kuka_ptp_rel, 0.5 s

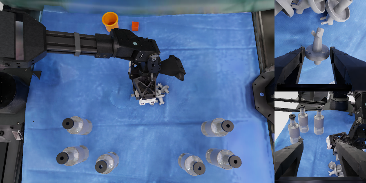R joints 8 -67 60 -4 18 5, -40 -233 336, -13 98 -14, 99 14 1, 42. L joints 9 32 -5 -18 77 2, 8 29 44, -31 19 -93, -93 -25 26, 32. Camera -142 5 680, 24 4 -97, 1 -100 -4

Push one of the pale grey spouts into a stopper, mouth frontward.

R: GRIP(42.9)
L: PTP_REL {A1 0.15, A2 -2.60, A3 -2.19, A4 0.04, A5 4.79, A6 -1.23}
L: GRIP(0.0)
